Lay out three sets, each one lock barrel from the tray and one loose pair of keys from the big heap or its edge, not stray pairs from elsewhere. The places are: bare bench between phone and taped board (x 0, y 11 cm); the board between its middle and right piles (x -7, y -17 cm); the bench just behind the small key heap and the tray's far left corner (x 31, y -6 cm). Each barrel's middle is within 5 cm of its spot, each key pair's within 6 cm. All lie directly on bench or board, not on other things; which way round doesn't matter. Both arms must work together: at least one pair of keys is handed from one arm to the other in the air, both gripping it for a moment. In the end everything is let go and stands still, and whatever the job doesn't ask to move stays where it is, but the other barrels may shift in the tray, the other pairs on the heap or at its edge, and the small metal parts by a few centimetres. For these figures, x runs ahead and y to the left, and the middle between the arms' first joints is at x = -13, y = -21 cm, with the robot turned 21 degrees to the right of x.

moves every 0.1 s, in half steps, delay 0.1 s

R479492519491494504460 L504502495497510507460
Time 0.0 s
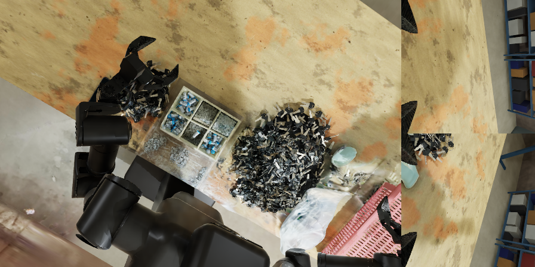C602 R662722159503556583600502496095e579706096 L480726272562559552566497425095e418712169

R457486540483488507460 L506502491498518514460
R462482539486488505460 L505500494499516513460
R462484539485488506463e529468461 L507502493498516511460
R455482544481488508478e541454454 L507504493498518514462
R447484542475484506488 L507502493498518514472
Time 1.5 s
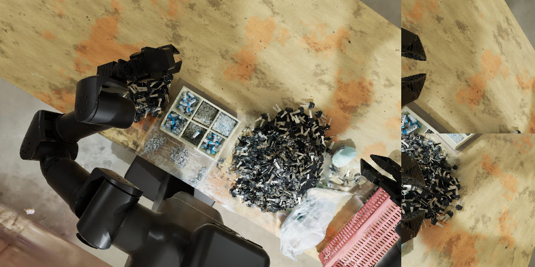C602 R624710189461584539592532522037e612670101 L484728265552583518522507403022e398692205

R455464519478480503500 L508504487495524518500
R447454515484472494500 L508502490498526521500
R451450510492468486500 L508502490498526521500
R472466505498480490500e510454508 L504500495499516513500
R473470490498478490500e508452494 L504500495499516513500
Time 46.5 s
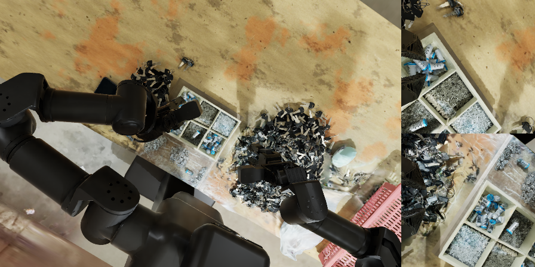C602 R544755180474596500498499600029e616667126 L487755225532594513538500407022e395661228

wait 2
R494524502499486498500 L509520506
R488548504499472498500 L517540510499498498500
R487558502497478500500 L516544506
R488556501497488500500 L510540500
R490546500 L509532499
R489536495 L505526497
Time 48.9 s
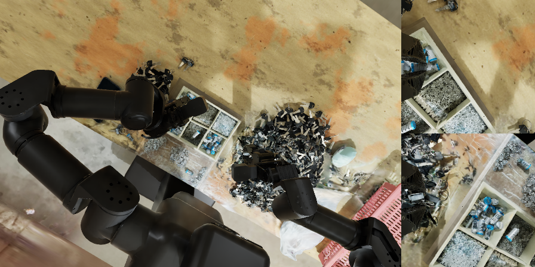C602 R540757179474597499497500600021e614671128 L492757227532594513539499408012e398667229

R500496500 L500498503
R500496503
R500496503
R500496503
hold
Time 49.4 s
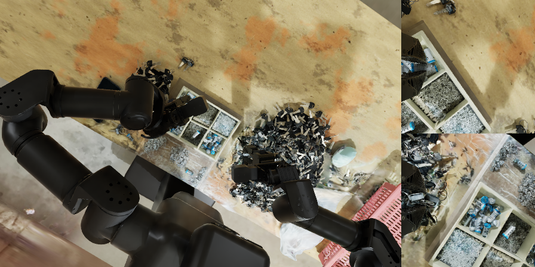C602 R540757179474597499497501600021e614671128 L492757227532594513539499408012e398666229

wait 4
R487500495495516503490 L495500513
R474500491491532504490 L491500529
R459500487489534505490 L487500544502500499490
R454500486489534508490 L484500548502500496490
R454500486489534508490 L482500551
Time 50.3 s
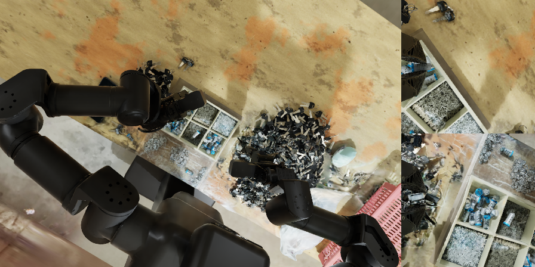C602 R537757178473596499519507598021e610678129 L490757232533594512538499407012e396663229

R455502485487534509490 L482500554
R454502486489532515490 L483500556503500498490
R469502490493522507490 L490500534
R475498486491524501490 L489500532
R481500491493518497490e522452573 L495502521
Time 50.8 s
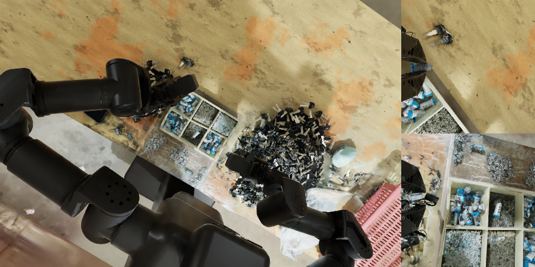C602 R528757175464593498541517589021e602691127 L487757243535593513538499407012e394657228

R482498498489530495490e513464574 L489500537503498498490
R474490501488542496490e498486560 L487500544
R463480499484552501490e490500539 L479502554
R455476495482560505490e495500521 L483500553502500496490
R452474494479564508490e501496509 L482500554
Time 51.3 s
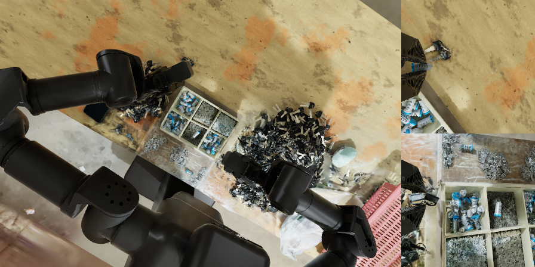C602 R523760173464593499555522581021e603688132 L484757253537592514538499407012e393654228

R457480494477566506490 L479502554
R468492489475562503490 L482506551500498497490
R472506481478552503490e502504472 L483508553502498496490
R471510476483540504490e500508466 L484522543
R471506476485534506490 L486534532
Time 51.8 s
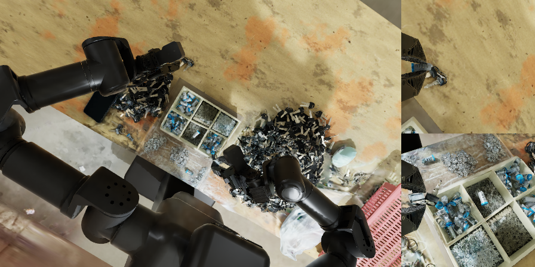C602 R514756173459591505583535544021e603689129 L479758266539591516538500407012e392653227

R467504477485534506490 L496538512
R468506479486536505490 L500538503
R468506476486534508490 L502534496
R471508476486534508490 L501530494
R477508482486536505490 L503524493
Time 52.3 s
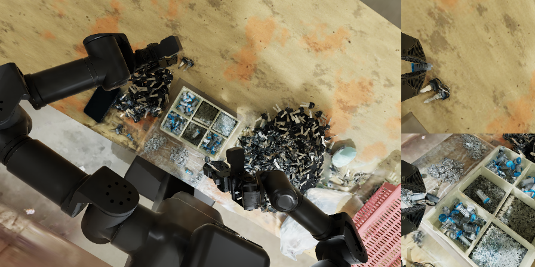C602 R506757170457590509590542510021e600693119 L478766270538591516538500408012e394657228

R477508482485536506490 L503522493
R475526481489522505490 L502518496
R472544481494510502490 L502516496
R480544485 L502514496
R486536488 L504512495
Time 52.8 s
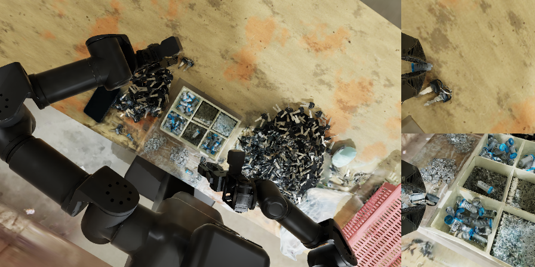C602 R501763168456589512589545488021e596697111 L478770270538591516538500408012e395659228

R498528494 L504510495
R497520492 L504510495
R497510495498498501514 L502508496499502498514
R495504493498498501512 L501504494499502498512
R497500495500500500510e494504492 L499502496500500500509
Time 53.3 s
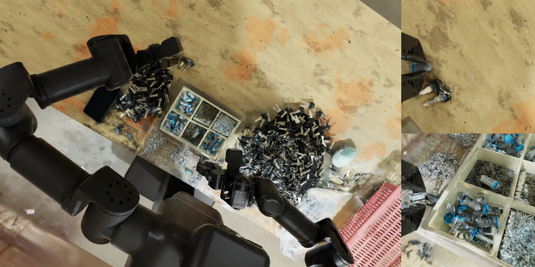C602 R500767167456589511588545488025e595698111 L478771270539591516538500407016e395660228

R499500496e494504492 L499502496
R499488496 L498488494
R500476497 L495474493
R504460499 L492452496
R508452501 L494436502
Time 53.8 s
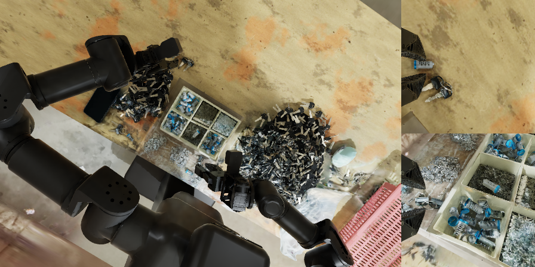C602 R500764166456589510588546488031e595698110 L477768268539591515538499407022e394657228

R511436502 L495414506
R513424501 L493402505
R510452503 L497436510
R505486504 L501476509
R504500499
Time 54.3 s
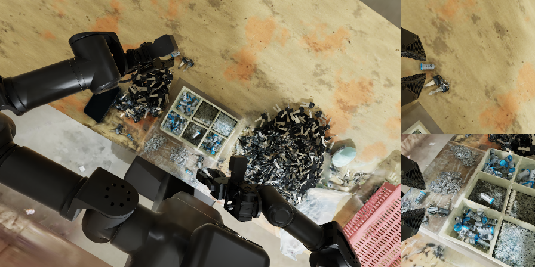C602 R502750166455589511588546488031e598695110 L476751269539591516538500408022e390646226

hold
hold
hold
hold
hold
hold
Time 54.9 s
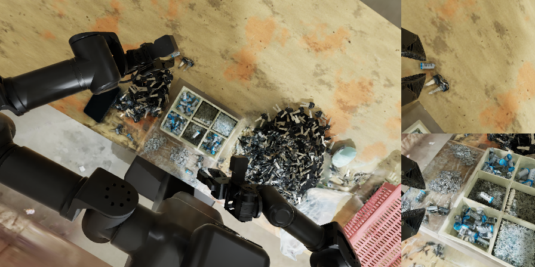C602 R502750166456589511588545488031e598695110 L476751268539591516538500407022e390646226

hold
hold
hold
hold
hold
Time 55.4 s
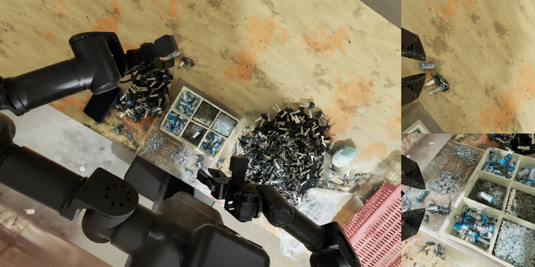C602 R502750166456589511588545488031e598695110 L476751268539591516538500407022e390646226

hold
hold
hold
hold
hold
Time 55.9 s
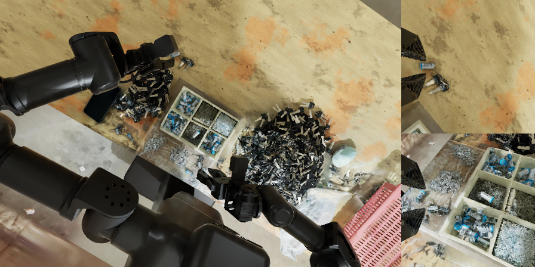C602 R502750166456589511588545488031e598695110 L476751268539591516538500407022e390646226

done
